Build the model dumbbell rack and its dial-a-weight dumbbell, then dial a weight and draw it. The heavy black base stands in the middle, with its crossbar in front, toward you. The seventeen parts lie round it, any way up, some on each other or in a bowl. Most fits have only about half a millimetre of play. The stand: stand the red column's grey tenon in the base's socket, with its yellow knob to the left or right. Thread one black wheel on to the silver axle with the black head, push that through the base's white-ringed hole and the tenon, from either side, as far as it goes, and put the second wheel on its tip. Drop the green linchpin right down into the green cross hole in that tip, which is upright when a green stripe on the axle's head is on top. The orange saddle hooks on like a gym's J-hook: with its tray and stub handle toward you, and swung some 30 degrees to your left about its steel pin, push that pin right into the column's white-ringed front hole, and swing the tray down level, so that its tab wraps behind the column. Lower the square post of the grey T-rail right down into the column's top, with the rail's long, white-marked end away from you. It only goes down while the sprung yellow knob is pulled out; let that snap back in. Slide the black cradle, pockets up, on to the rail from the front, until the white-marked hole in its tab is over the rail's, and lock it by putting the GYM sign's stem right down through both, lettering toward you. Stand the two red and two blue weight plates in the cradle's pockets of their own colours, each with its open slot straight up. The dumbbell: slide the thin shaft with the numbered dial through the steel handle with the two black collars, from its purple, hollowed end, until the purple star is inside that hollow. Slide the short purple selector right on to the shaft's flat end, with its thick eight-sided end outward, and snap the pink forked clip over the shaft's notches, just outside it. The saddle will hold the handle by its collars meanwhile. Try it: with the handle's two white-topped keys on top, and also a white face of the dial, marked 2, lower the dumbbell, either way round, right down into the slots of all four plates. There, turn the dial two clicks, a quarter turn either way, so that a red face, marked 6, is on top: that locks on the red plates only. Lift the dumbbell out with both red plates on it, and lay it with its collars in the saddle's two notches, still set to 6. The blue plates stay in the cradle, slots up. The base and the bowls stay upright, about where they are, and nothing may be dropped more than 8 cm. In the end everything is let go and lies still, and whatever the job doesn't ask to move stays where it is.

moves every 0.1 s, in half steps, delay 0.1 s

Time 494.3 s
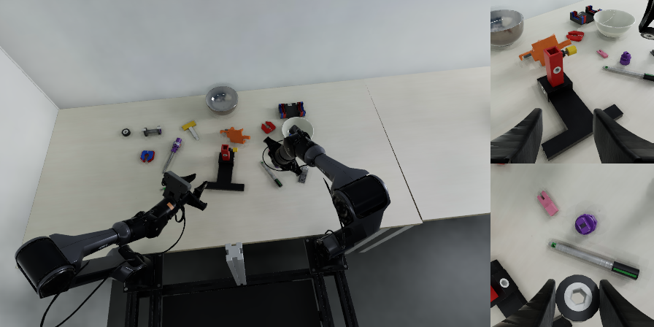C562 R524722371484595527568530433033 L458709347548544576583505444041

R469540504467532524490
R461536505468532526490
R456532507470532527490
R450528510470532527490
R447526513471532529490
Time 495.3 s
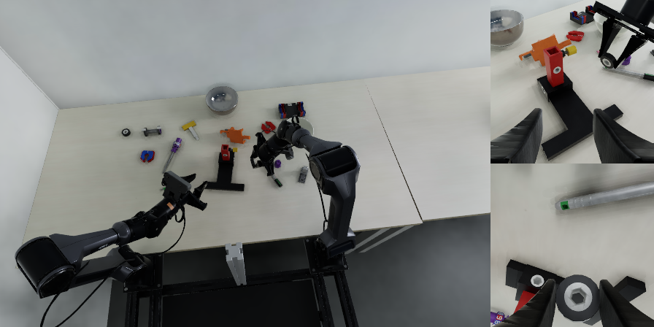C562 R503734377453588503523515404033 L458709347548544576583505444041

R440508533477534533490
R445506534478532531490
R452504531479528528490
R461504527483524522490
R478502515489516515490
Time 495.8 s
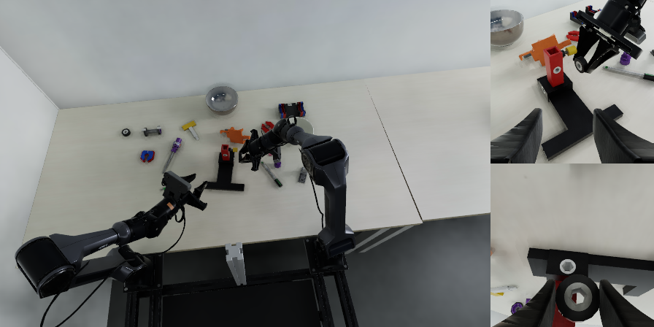C562 R490736384436577504498503400033 L458709347548544576583505444041

R489510505492508507490
R494518500495502504490
R496522500
R496518500
R496516500
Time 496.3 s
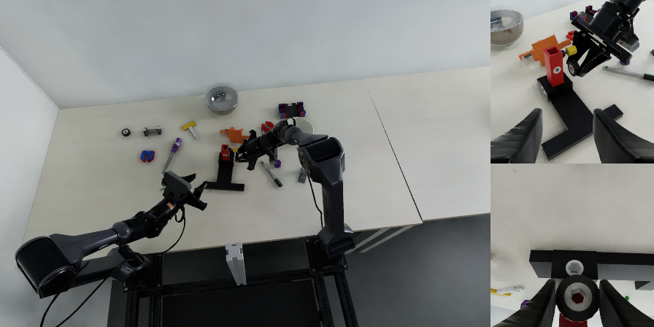C562 R488738385433574503495500400033 L458709347548544576583505444041

R496516500
R496518502
R496520502
R496514502
R498510501
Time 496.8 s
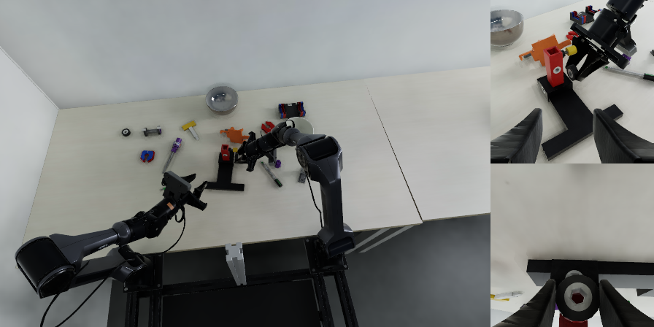C562 R488741385433574503495500400033 L458709347548544576583505444041

R501504502
hold
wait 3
R498508501499502498490
R496514502
R496512502
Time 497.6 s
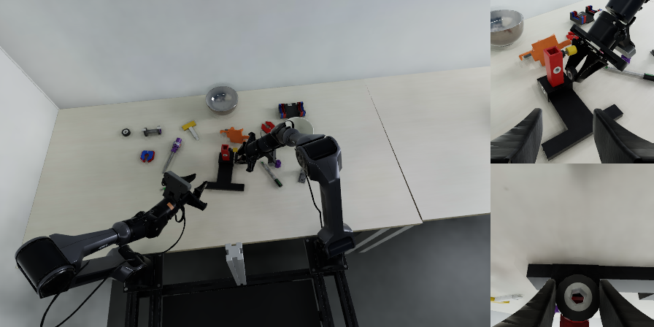C562 R487743385433574504495500400033 L458709347548544576583505444041

R496512502501502497490
R495512504
R497514503
R498514501
R500510500
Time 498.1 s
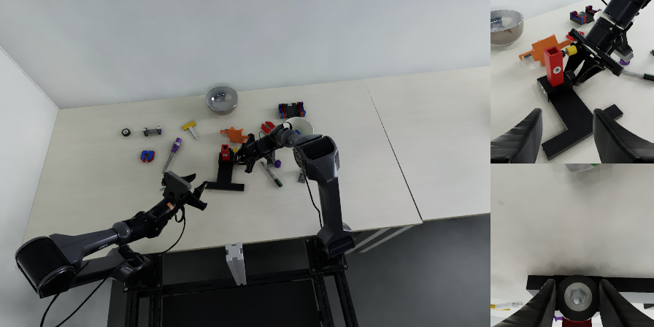C562 R487745385434575505493500400033 L458709347548544576583505444041

R499504498
hold
hold
R499502498499500498514
R499502498499500498509
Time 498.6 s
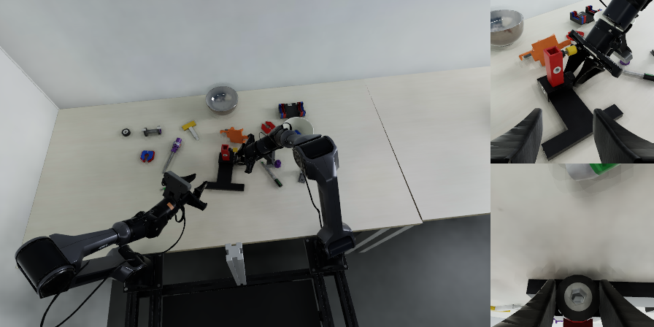C562 R487746386434575505493501400033 L458709347548544576583505444041

R501502497500500500507
hold
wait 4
R512482497
R521464498497502499500
R527448498
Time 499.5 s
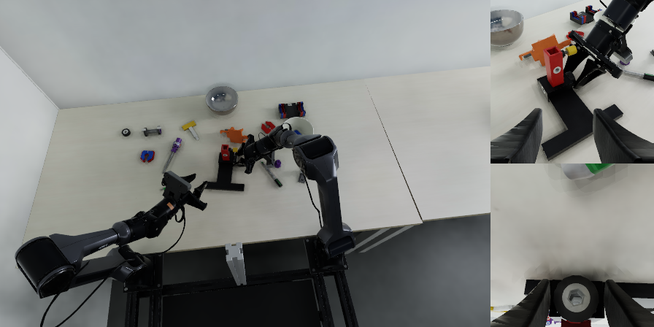C562 R487746385435575505494501400042 L458709347548544576583505444041

R532438498
R531458487508488494492
R529478477517476489492
R532494472524466484500
R534500471529462482500
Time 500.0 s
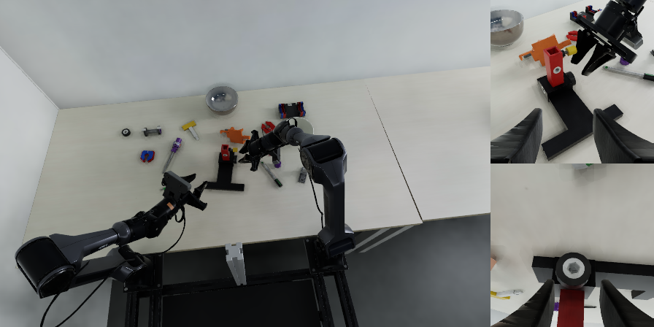C562 R492739384437578505500506400035 L458709347548544576583505444041

R533500476531462481500
R533498480532462483500
R534498482532462483500
R533498480531460481500
R531498481531460481500
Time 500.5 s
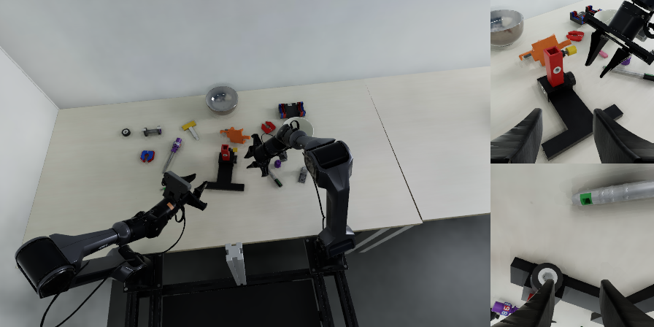C562 R499739379445583505526523406035 L458709347548544576583505444041

R531496481529460482500
R531496481529458482500
R532494483529458482500
R533494484529458482500
R533496484527458482500
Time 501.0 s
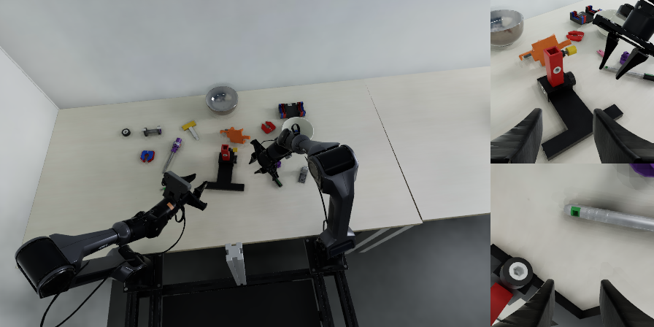C562 R505740374454588506553533422035 L458709347548544576583505444041

R533496484527458482500
R531494485527458482500
R531494487527456482500
R531494487527456482500
R530492488527456482500
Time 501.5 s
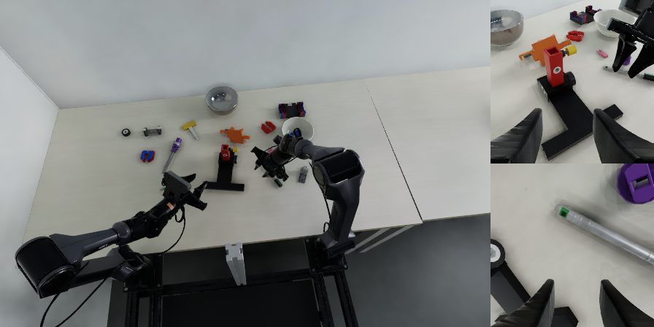C562 R511740370462592509578537449035 L458709347548544576583505444041

R530492488527456482500
R529492490525456483500
R529492490525456481500
R529492490525456481500
R529492490525456481500
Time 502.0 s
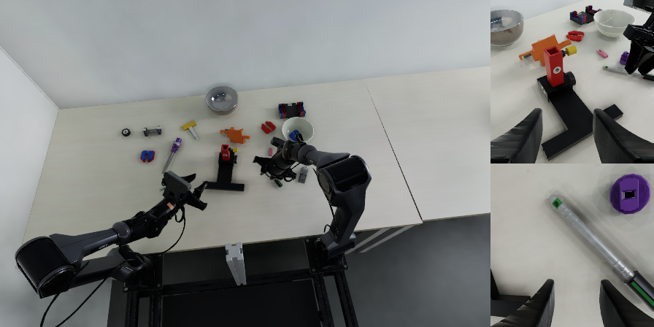C562 R516739367469594512591533477035 L458709347548544576583505444041

R529492490525454481500
R527490491524454484500
R525490492524454484500
R525490492523454482500
R524490495523456482500
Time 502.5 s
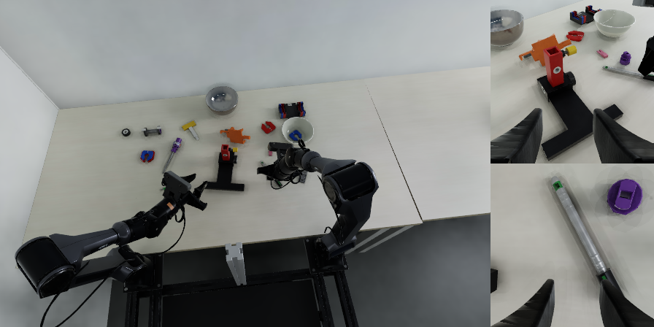C562 R522739363475595516597524509035 L458709347548544576583505444041

R524490495523456482500
R514492498517468489500
R513492499515470489500
R513490499517470489500
R514490498517472489500
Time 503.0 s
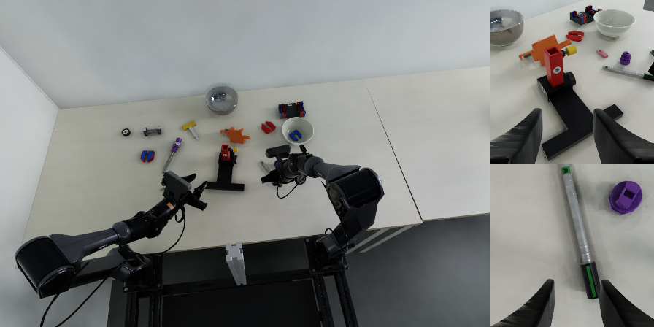C562 R525738361479596520593513534035 L458709347548544576583505444041

R514490498516470487500
R514490498516468487500
R513490499515468489500
R507492501512478493500
R502492506509488496500
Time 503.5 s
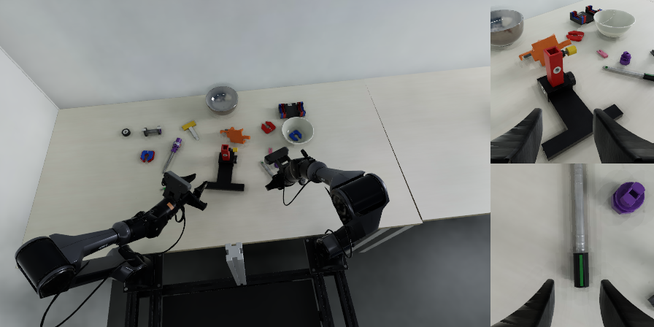C562 R528737359482595524585503553035 L458709347548544576583505444041

R501492508506496500500
R501492508
R500494506
R499494507
R500494504
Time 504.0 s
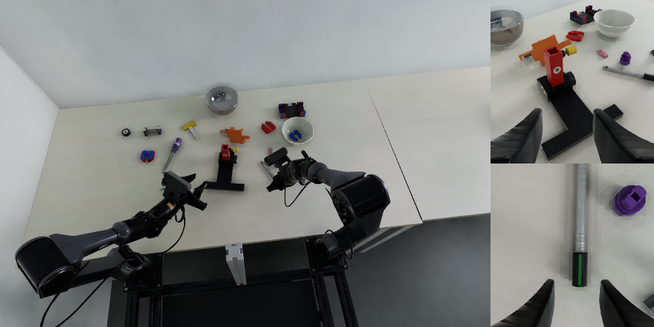C562 R528737359482595525583501556035 L458709347548544576583505444041

R500496504
hold
hold
hold
R501512502
R502524504
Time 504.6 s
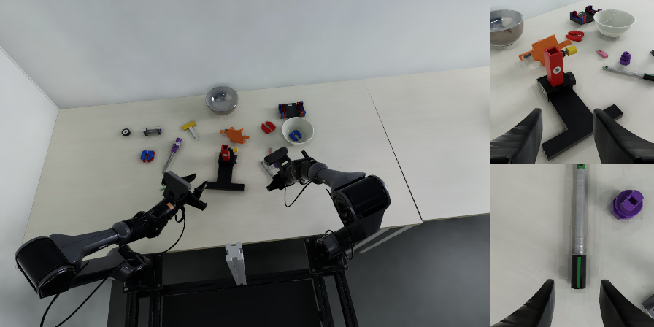C562 R528737360481595526583501556035 L458709347548544576583505444041

R502532506
R502540504
R501538502
R499534503
R500524500
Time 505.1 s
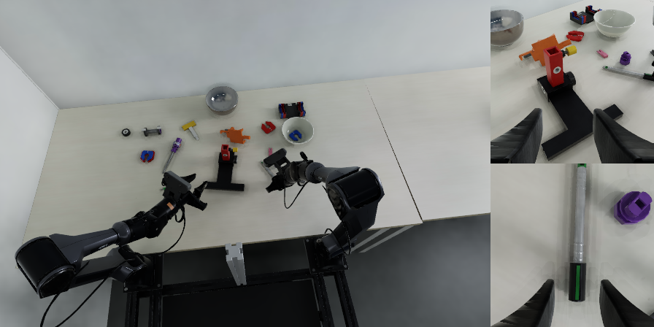C562 R527741361481594527582500557035 L458709347548544576583505444041

R499520498
R499522498
R501524497
R501524497
R500522496
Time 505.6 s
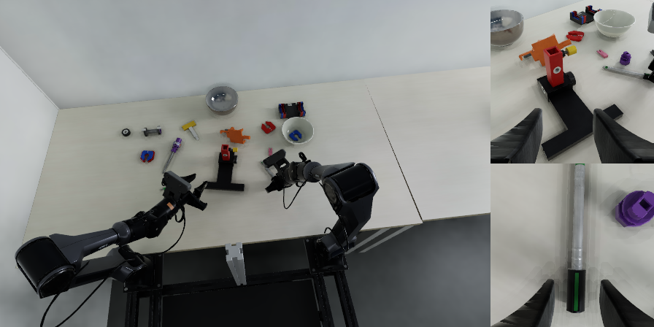C562 R527745362481594528582500557035 L458709347548544576583505444041

R498522496
R500516496
R502512495
R502510495
R501510493
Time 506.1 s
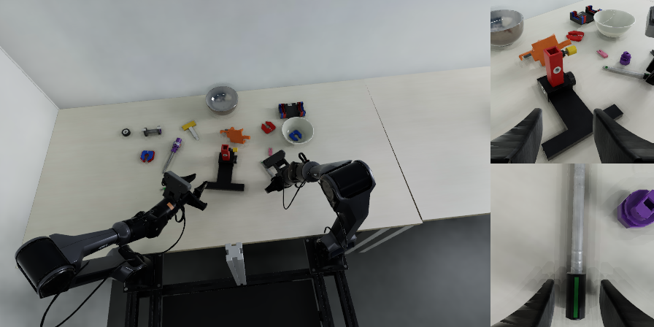C562 R527746363481594528582500557035 L458709347548544576583505444041

R501510493
R501510493
R502508495
R501506497
hold
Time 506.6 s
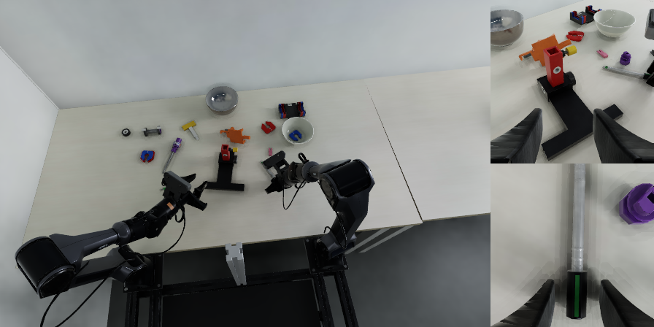C562 R527747362481595526583501556035 L458709347548544576583505444041

hold
hold
R500498500499498498465
R500500500499498498465
R500500500499500498480
